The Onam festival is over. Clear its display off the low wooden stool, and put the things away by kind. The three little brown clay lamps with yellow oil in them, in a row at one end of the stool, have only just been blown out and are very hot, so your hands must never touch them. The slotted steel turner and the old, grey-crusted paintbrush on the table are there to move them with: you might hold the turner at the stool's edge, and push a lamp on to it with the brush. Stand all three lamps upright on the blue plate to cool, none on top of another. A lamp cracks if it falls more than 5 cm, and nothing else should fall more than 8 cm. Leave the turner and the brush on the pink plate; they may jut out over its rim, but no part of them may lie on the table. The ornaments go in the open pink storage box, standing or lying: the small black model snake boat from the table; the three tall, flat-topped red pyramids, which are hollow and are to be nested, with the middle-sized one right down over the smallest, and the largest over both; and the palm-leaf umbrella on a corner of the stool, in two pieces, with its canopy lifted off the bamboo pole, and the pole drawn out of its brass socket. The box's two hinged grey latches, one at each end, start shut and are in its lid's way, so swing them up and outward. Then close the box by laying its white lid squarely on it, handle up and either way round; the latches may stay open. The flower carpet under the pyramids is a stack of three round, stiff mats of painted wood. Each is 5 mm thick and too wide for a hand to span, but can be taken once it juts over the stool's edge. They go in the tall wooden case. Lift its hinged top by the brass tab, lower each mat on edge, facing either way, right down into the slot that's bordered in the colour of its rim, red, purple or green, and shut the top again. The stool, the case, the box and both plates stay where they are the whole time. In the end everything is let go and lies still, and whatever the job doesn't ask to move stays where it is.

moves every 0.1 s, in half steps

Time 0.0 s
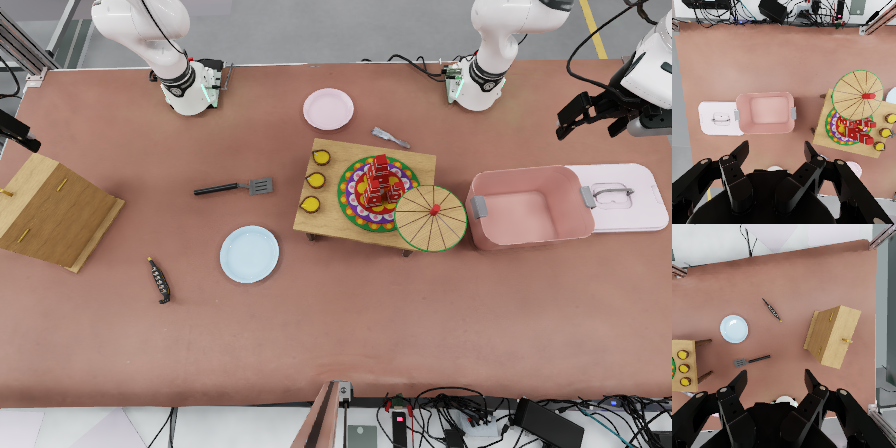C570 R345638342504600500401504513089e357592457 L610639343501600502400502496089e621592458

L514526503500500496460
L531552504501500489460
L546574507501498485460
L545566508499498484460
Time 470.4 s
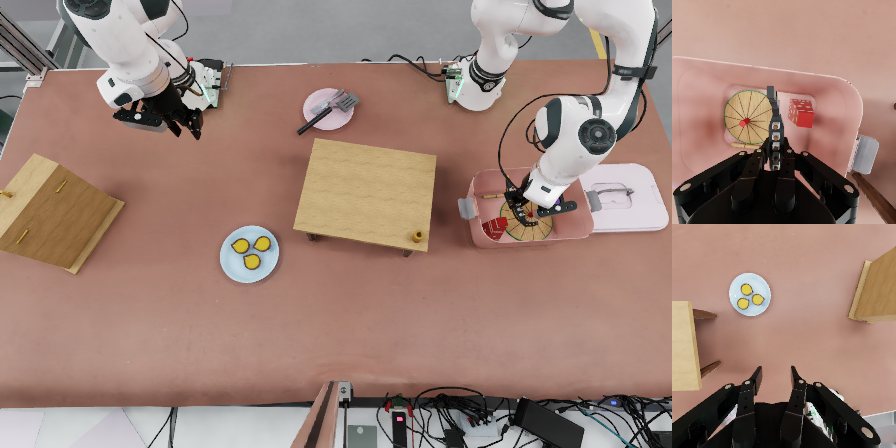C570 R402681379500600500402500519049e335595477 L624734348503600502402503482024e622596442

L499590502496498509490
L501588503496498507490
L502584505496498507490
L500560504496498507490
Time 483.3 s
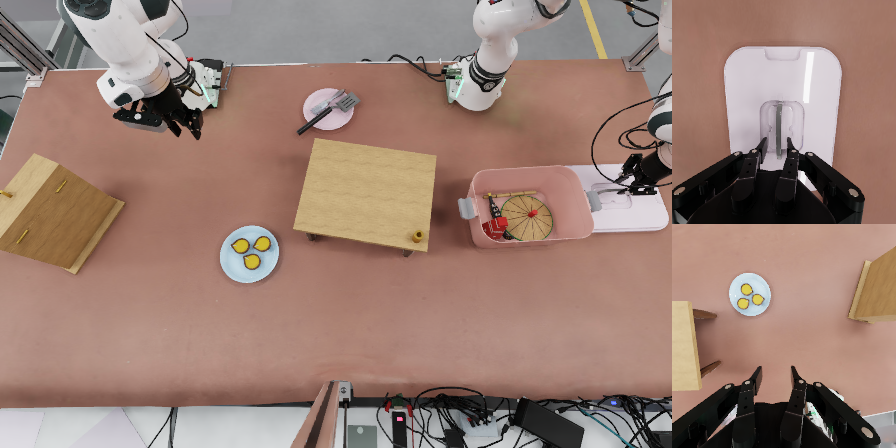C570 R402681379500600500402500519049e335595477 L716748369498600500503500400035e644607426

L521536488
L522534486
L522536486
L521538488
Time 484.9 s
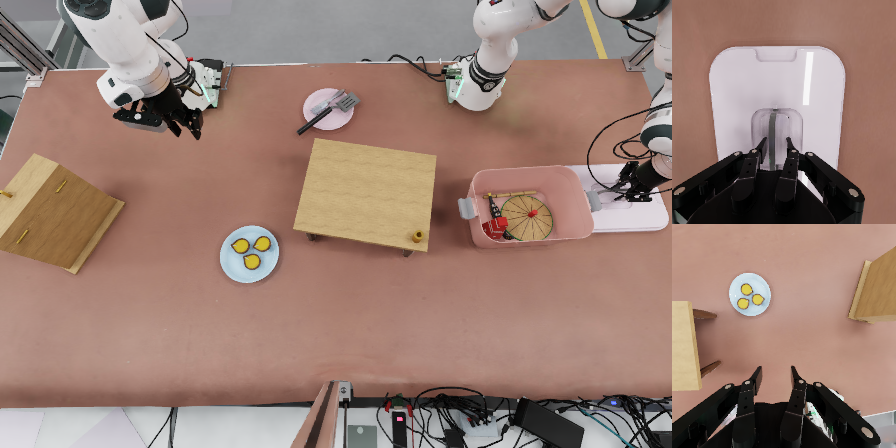C570 R402681379500600500402500519049e335595477 L719756367500600500502500400035e647613420

L496492503
L496494503
L496494505
L496494505
L496494503
L495494502
L494494504
L494494504
L493496505
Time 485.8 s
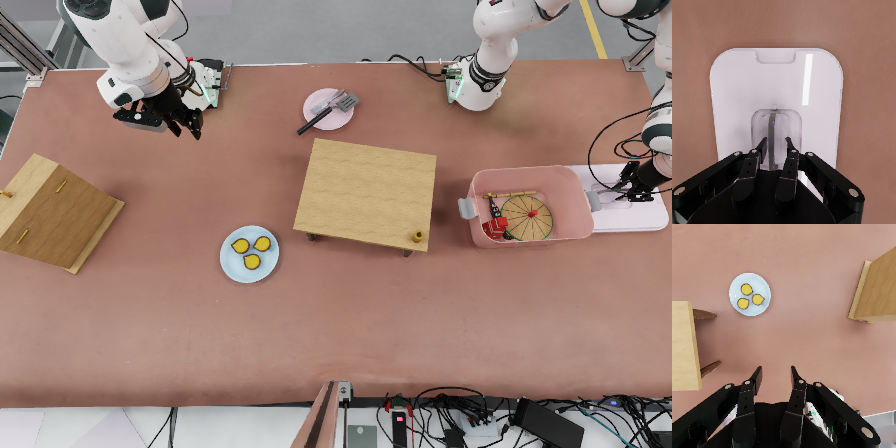C570 R402681379500600500402500519049e335595477 L719755366500600499502499400035e647612421

L495498506
L496500505
hold
hold
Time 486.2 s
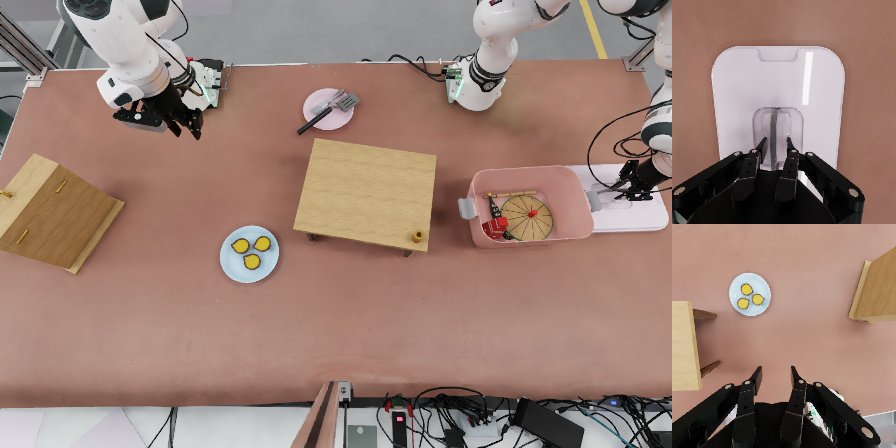C570 R402681379500600500402500519049e335595477 L719755367500600499502499400035e647612421

hold
hold
L501500498503500499465
L501500498503500499465
L501500498503500499466
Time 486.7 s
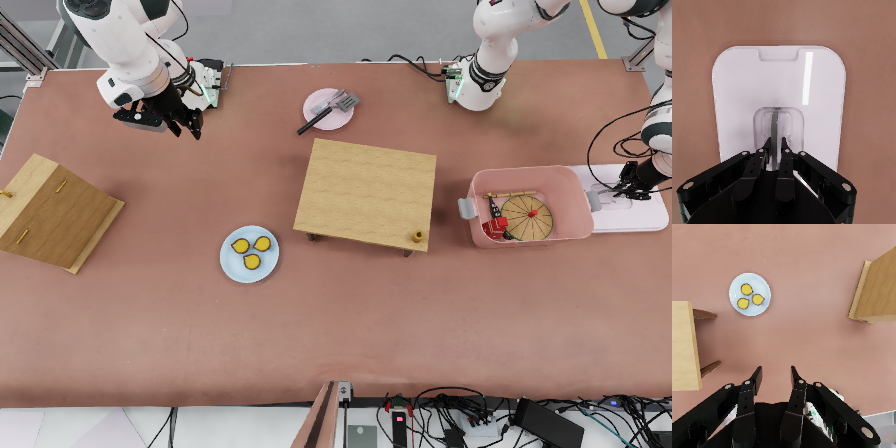C570 R402681379500600500402500519049e335595477 L719755367500600499502499400014e647612421

L501500498503500499482
L501502498503500499490
L503500499503500499490
L504500500501500498490
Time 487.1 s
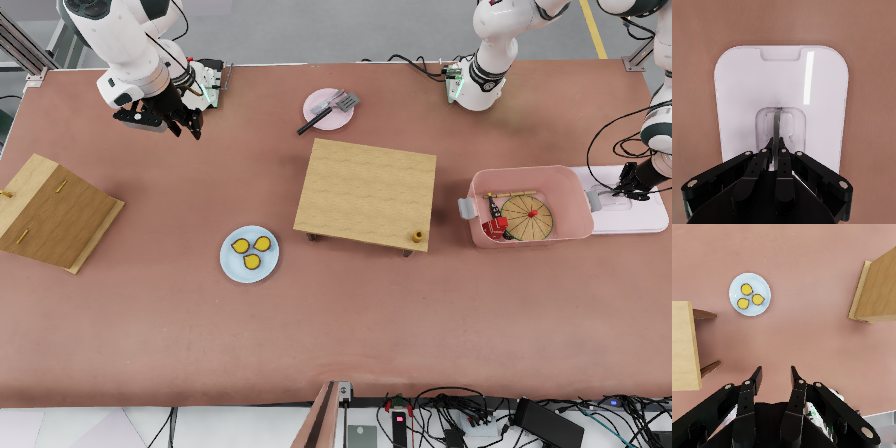C570 R402681379500600500402500519049e335595477 L718755367500600499502499400010e646612421

L506500501
L506502501
L506502501
L504502500
L504502500
L503502499
L503502499
L503502499
L503502499
hold
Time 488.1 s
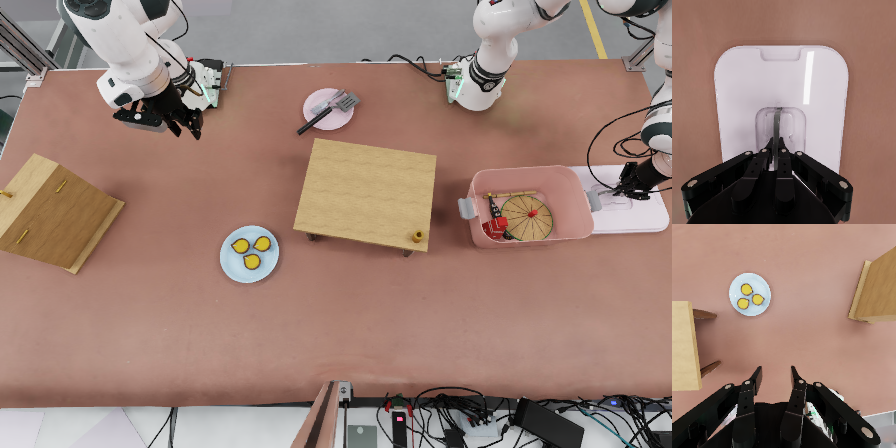C570 R402681379500600500402500519049e335595477 L718754367500600500502500400011e646612421

hold
hold
hold
hold
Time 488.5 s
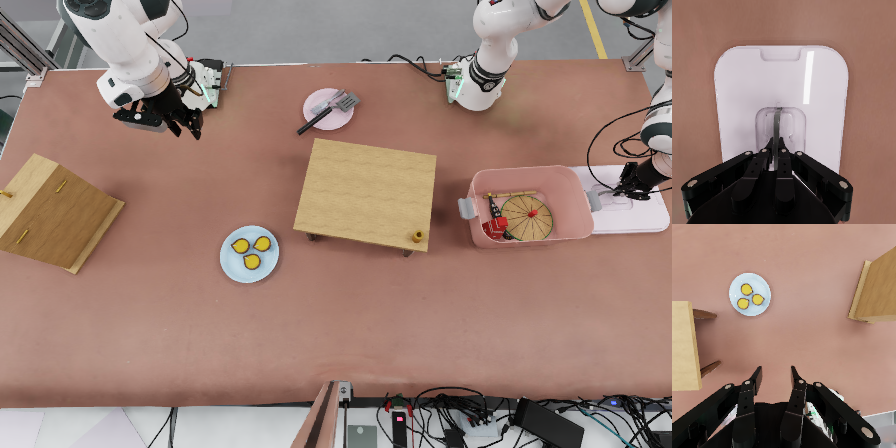C570 R402681379500600500402500519049e335595477 L719755367500600500502500400011e646612421

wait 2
L513480500
L524456501
L550440502
L568428506
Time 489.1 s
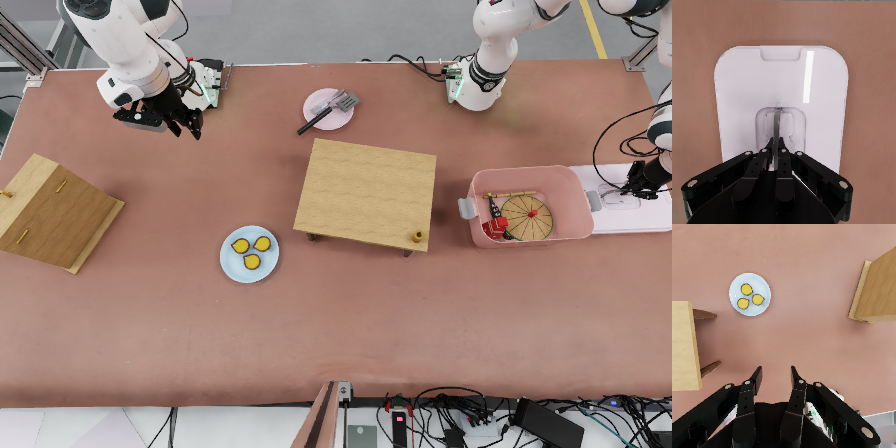C570 R402681379500600500402500519049e335595477 L724751367503600500502500400011e647611421

L572418508
L572412508499500506490
L547386508499502506490
L523362507498504508490
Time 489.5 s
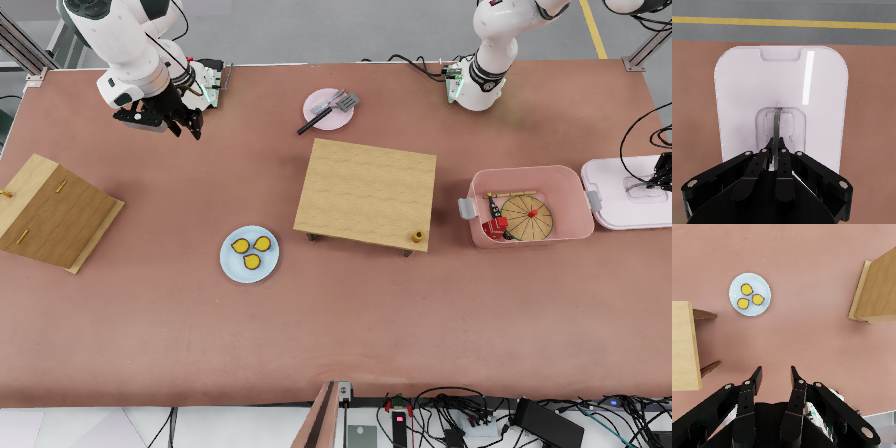C570 R402681379500600500402500519049e335595477 L734741367503600501504501400011e649611423

L502338505498504508490
L487322505496502507490
L471328504496500507490
L458340504496500507490
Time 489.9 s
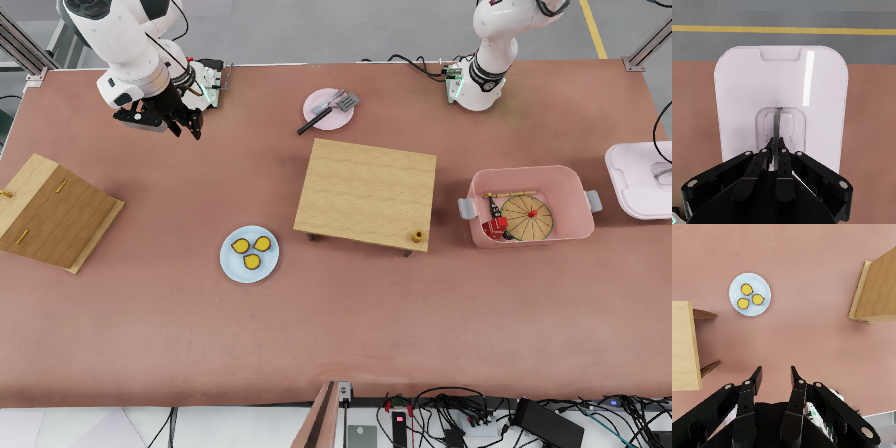C570 R402681379500600500402500519049e335595477 L737719367503600501503501400011e646605431

L429386499497500505490
L409426496
L399460493
L387482494499502506490
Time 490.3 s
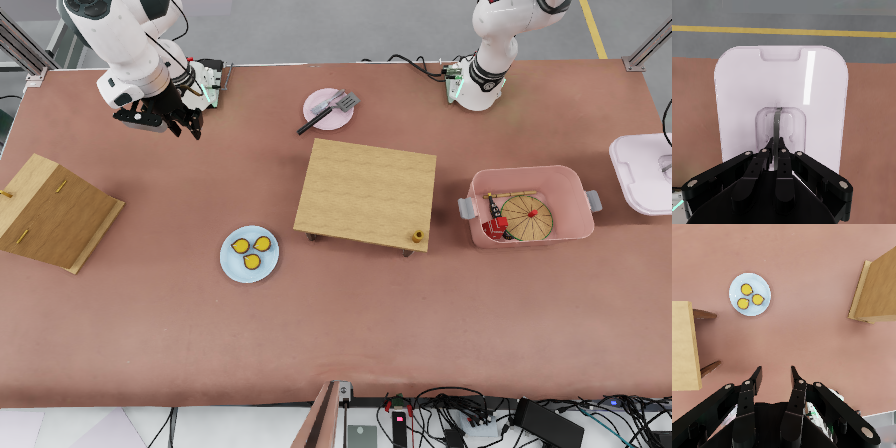C570 R402681379500600500402500519049e335595477 L728705364503600501504501400011e641599440

L384490497498502508490
L381490498496502507490
L402488501496502505490
L402486499494502504490
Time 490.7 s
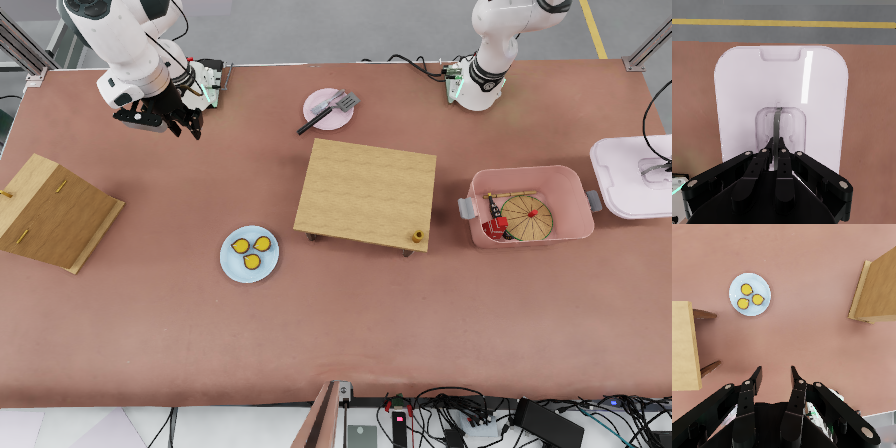C570 R402681379500600500402500519049e335595477 L715706362502600503504503400011e638597444

L399484497494502504490
L391486496494502504490
L408486497494502504490
L404486496494502504490
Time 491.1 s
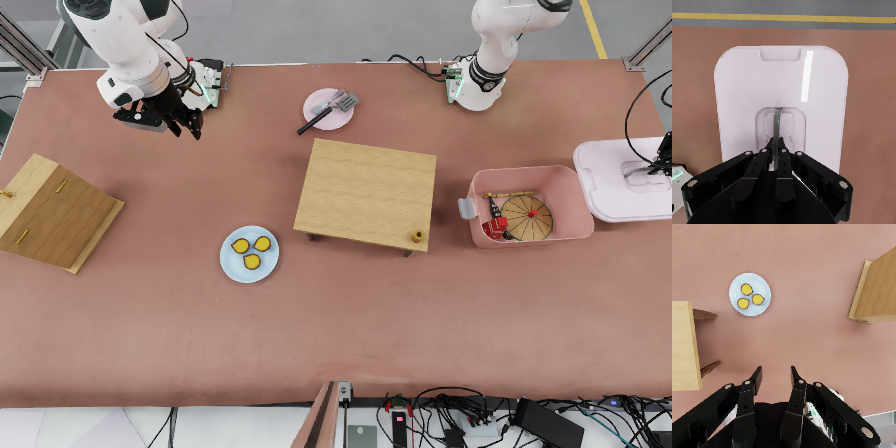C570 R402681379500600500402500519049e335595477 L704706361501600503504503400011e635595449

L402486497495502502490
L394486495495502502490
L410484498495502502490
L408484497494502504490
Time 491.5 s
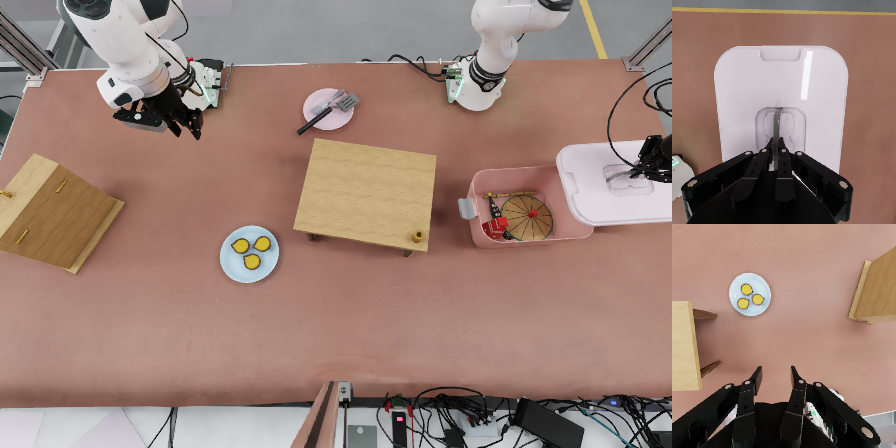C570 R402681379500600500402500519049e335595477 L690706358501600503505503400011e633594453

L405484498494502504490
L397484497495502502490
L413484500
L410484498
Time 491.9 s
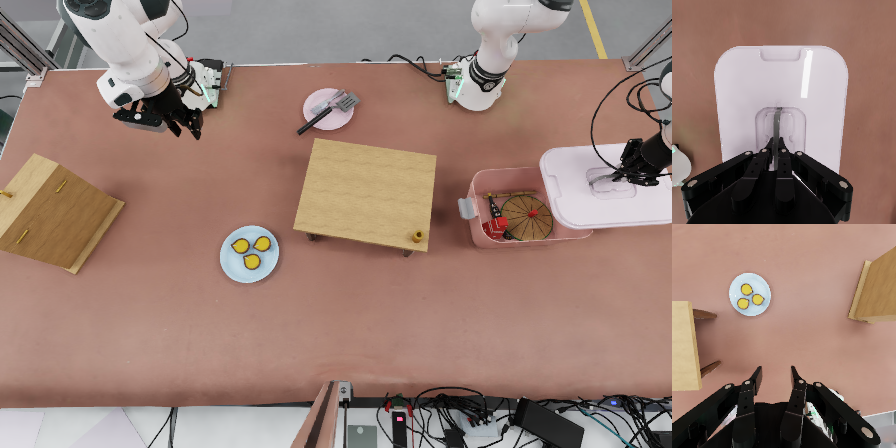C570 R402681379500600500402500519049e335595477 L678706356501600502505502400011e632593456

L407484499495502502490
L399486497
L415486501
L413486500
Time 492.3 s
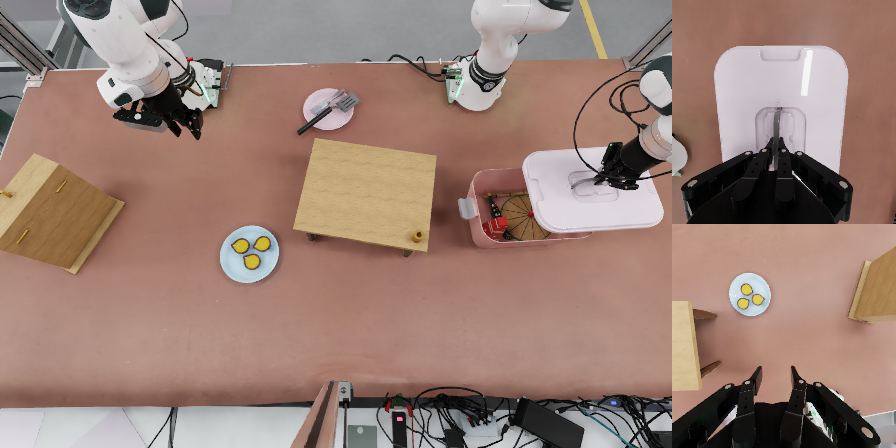C570 R402681379500600500402500519049e335595477 L666706354501600502505502400011e630593457

L411484501
L402484499
L417484502
L415484501
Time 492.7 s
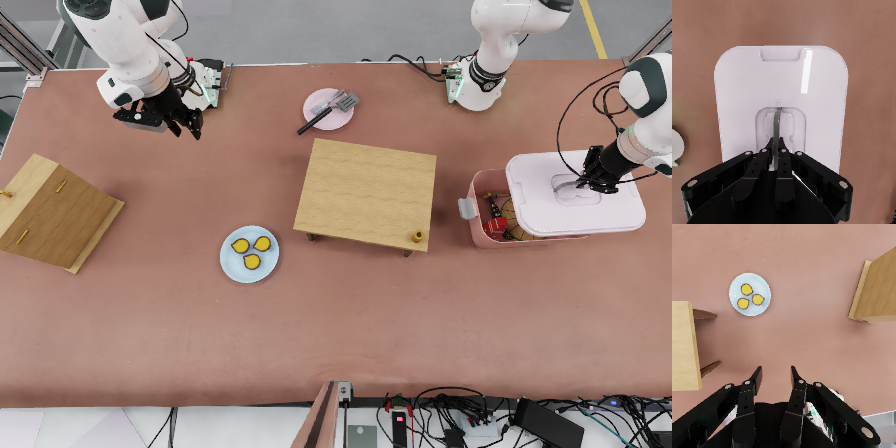C570 R402681379500600500402500519049e335595477 L655706352501600502505502400011e629592458

L413486500496500503490
L402486499
L419486503
L425502503
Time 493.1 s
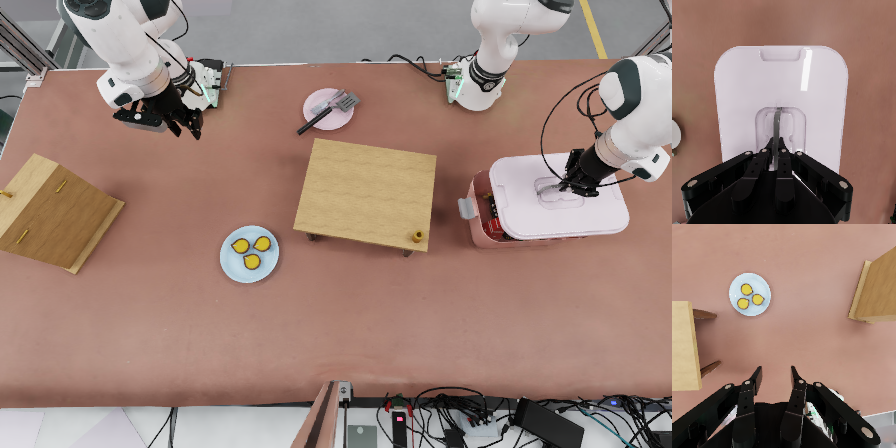C570 R402681379500600500402500519049e335595477 L643706350502600502506502400011e627592458

L434518503
L450520507
L463530507
L477536506
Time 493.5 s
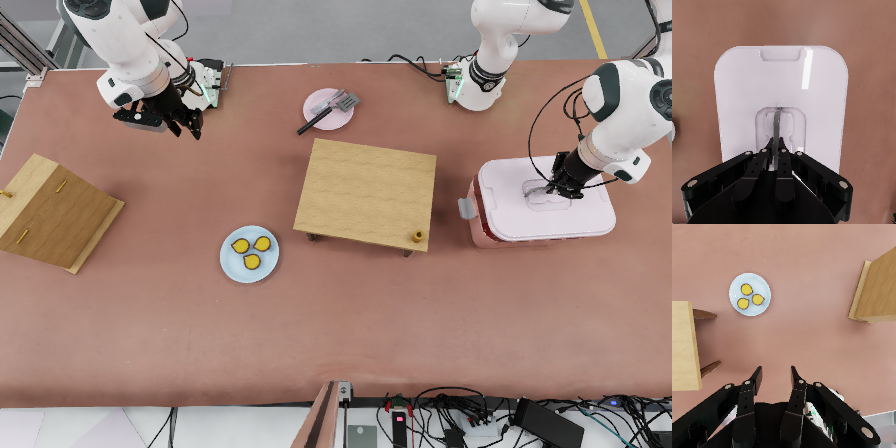C570 R402681379500600500402500519049e335595477 L637709350502600501505501400011e626592458

L485538504
L486536502
L486524502
L486518502
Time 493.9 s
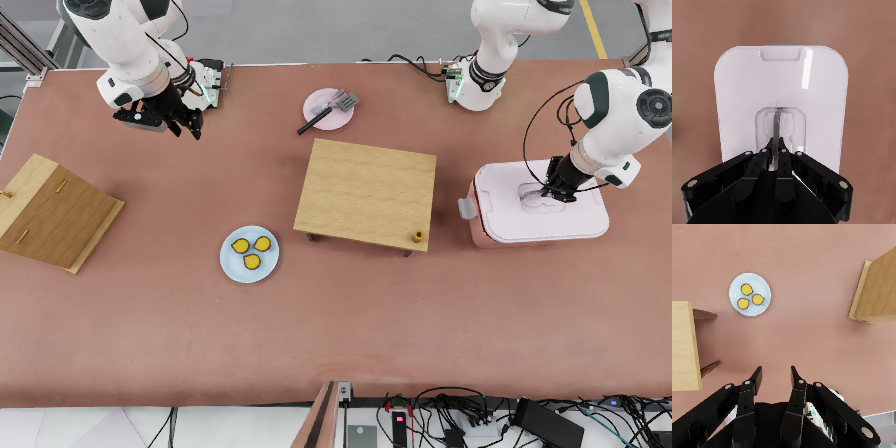C570 R402681379500600500402500519049e335595477 L637715350503600501505501400011e626593455

L486514502497498505490
L486514502497498505490
L485516504497498505490
L485516504499500506490
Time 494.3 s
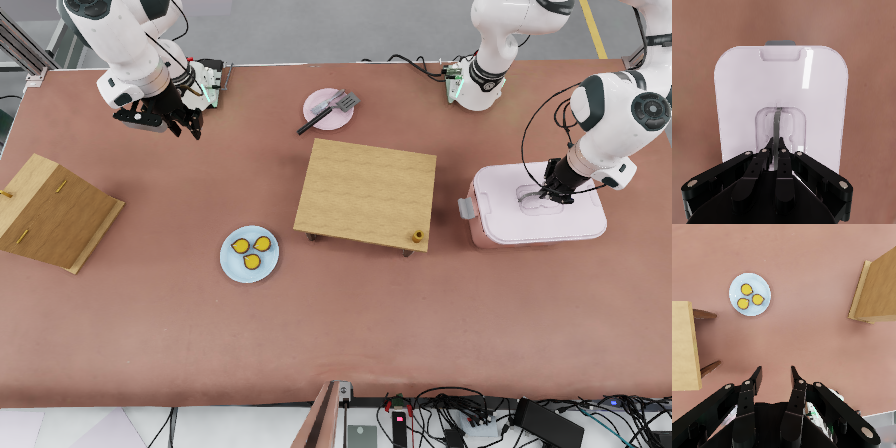C570 R402681379500600500402500519049e335595477 L637718350503600500505500400011e626593454

L486518502499500506490
L486512502499500506490
L486508502499500506490
L486504502499500506490
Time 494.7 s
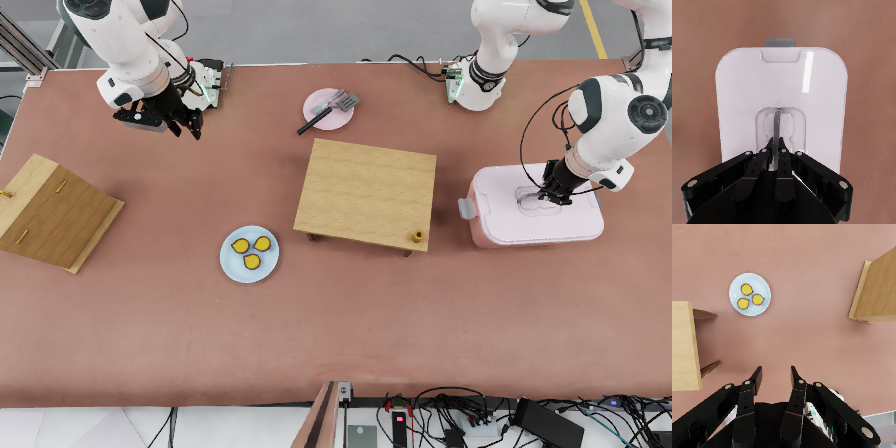C570 R402681379500600500402500519049e335595477 L637719350503600500505500400011e626593453

L485502504499500506490
L485502504499500506490
L485502504499500506490
L488500503
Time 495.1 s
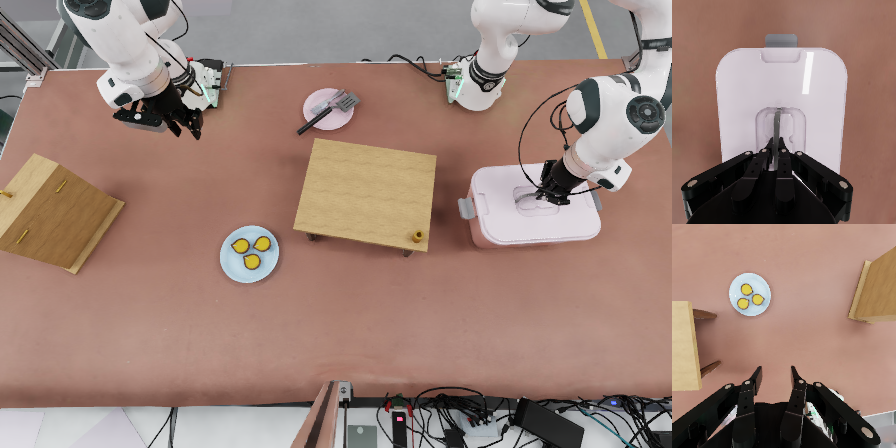C570 R402681379500600500402500519049e335595477 L635720350502600500506500400011e626593453

L495498502
L500496500
L503496499
L504496500
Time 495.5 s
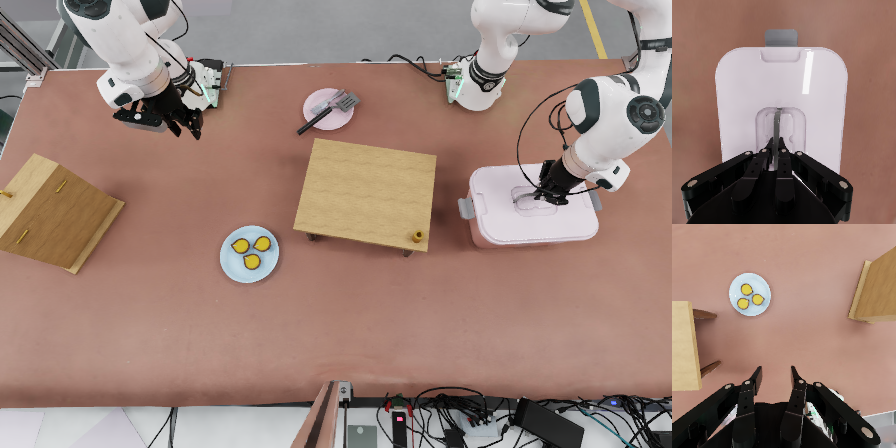C570 R402681379500600500402500519049e335595477 L635720350501600500506500400011e625593453

L504496500
L502496501
L500496500
L497496501
L497496501
L500496500
L500496500
L500496500
L500496500
hold
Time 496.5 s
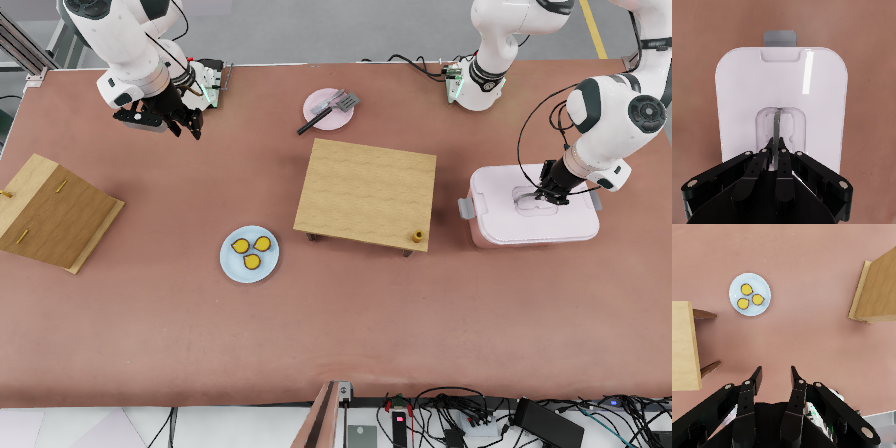C570 R402681379500600500402500519049e335595477 L635720350501600500505500400011e625593453

hold
hold
hold
hold
L501500503500498500526
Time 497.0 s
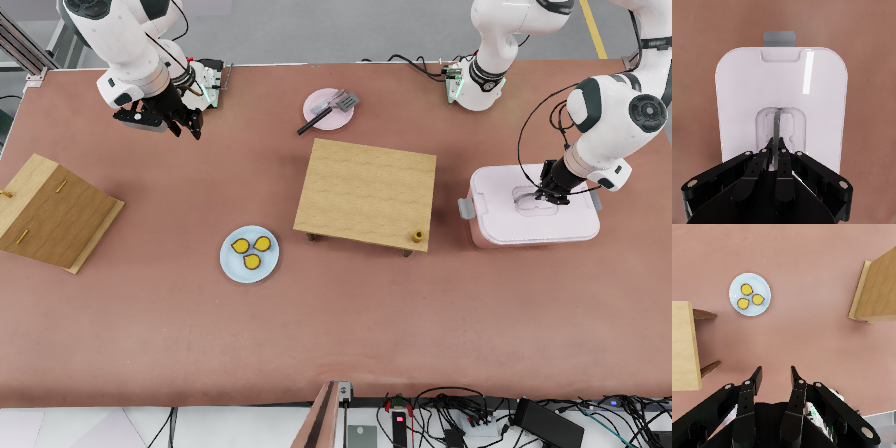C570 R402681379500600500402500519049e335595477 L635720350501600500505500400011e626593453

L501500503500500500526
L501500503500500500526
L501502503500500500516
L501502503
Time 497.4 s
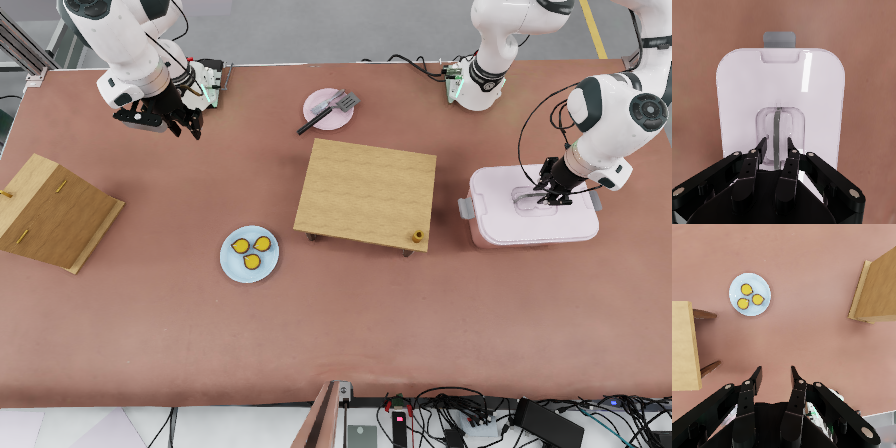C570 R402681379500600500402500519049e335595477 L635719350501600499505499400037e626593453

L500504504
L500504504
L500504504
L501504503
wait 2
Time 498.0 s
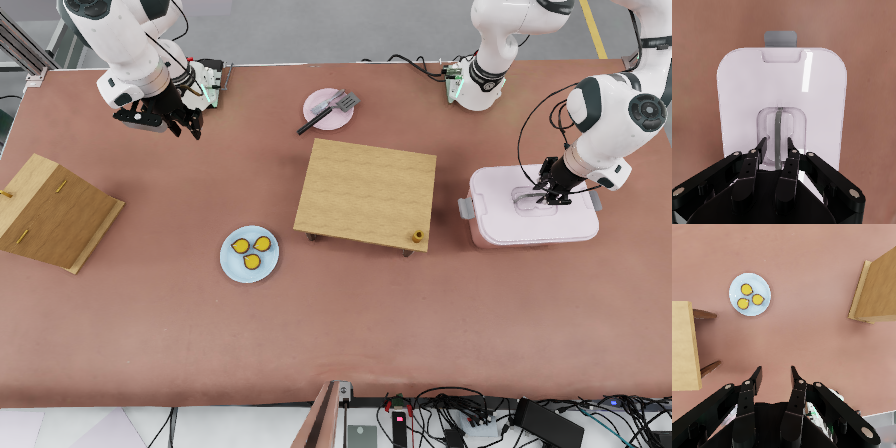C570 R402681379500600500402500519049e335595477 L635720350500600500505500400037e626593454

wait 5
L496460498
L489420499
L485382499
L481356498
L485388499
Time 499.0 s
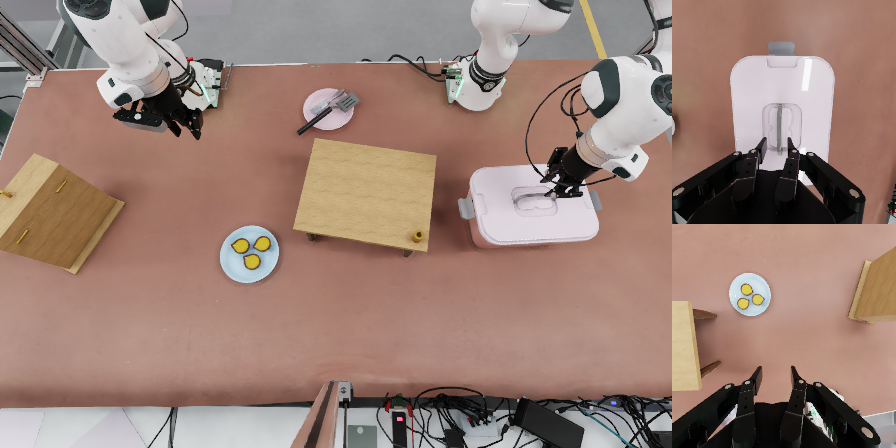C570 R402681379500600500402500519049e335595477 L634705350499600499505499400037e626592460

L489432499
L496476500
L498500499504500495500
L496506498504500495500
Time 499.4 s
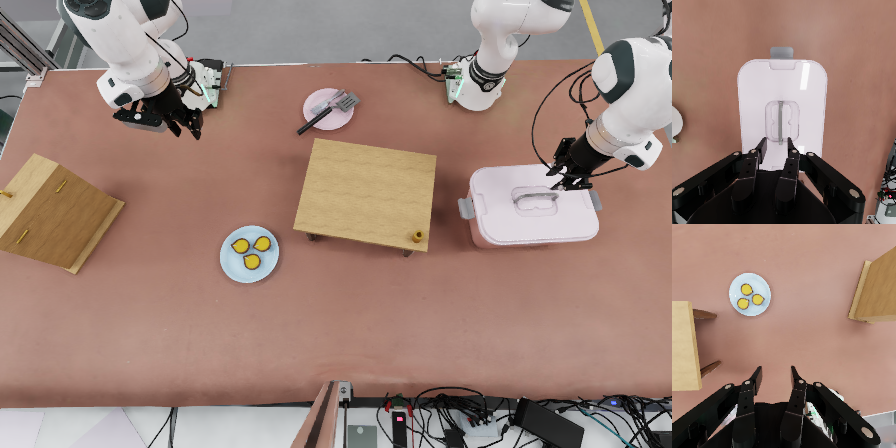C570 R402681379500600500402500519049e335595477 L633699351498600498506498400037e626592465

L497506496504500495500
L498506495
L501504494
L504502493
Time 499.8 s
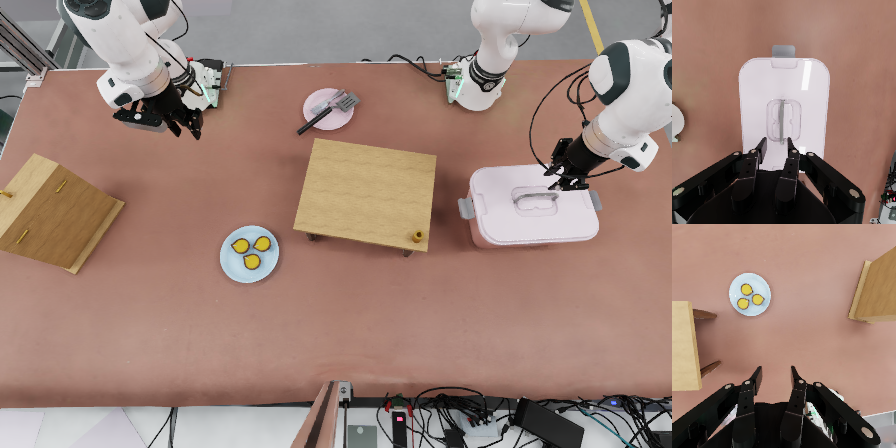C570 R402681379500600500402500519049e335595477 L632700351499600500506500400037e626592464

L505498494
L505496494
L504496497
hold
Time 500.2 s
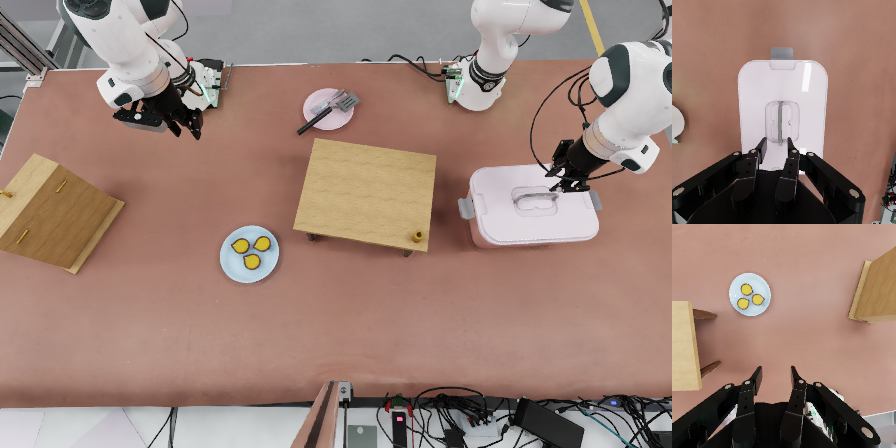C570 R402681379500600500402500519049e335595477 L632700350500600500505500400037e626592463

hold
hold
hold
hold
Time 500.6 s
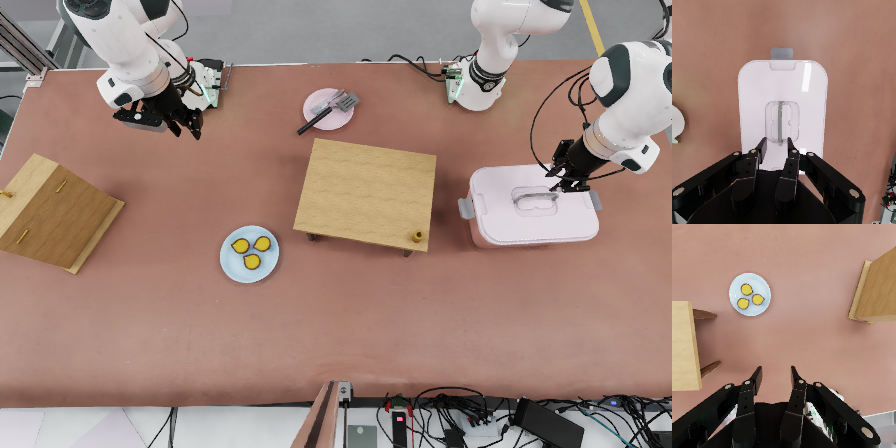C570 R402681379500600500402500519049e335595477 L633700350500600500505500400037e626592463

hold
hold
hold
hold
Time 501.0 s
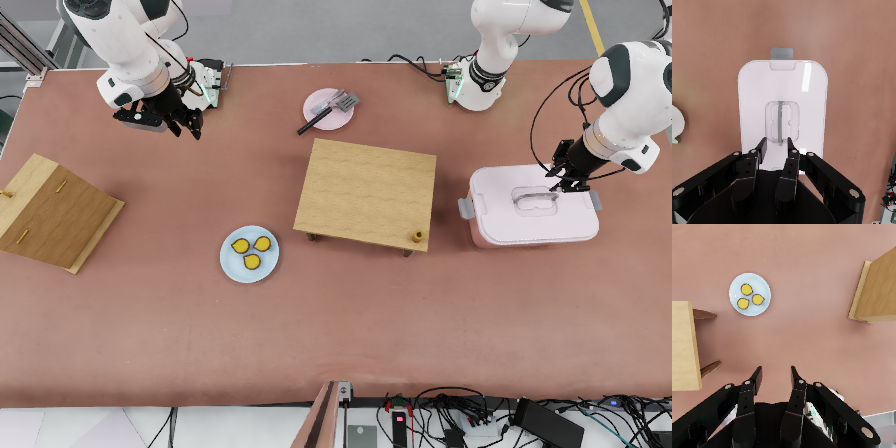C570 R402681379500600500402500519049e335595477 L633700350500600500505500400037e626592463

hold
hold
hold
hold
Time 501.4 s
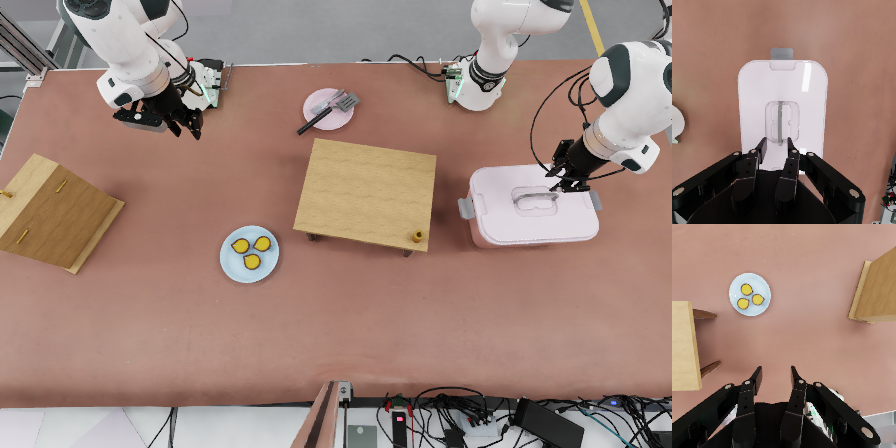C570 R402681379500600500402500519049e335595477 L633700350500600500505500400037e626592463

done
